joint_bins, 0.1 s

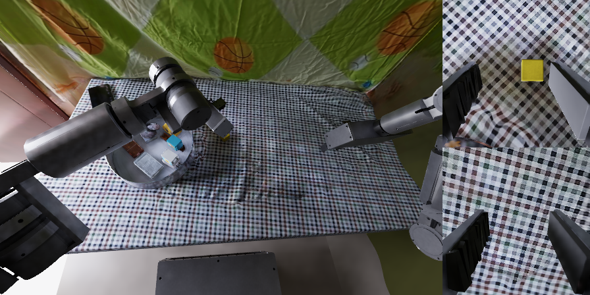R joints 130 -72 -90 -93 8 123 5, 511 -358 98, 21 2 -98, 11 -99 0, 44. L joints 30 95 -31 -48 -39 70 -8, 616 0 92, 28 -39 -88, -80 -60 1, 51. Camera 265 51 580, 46 -9 -88, -6 -100 7

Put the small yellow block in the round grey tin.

128 128 128 128 128 128 128 113 128 128 128 128 128 128 128 133
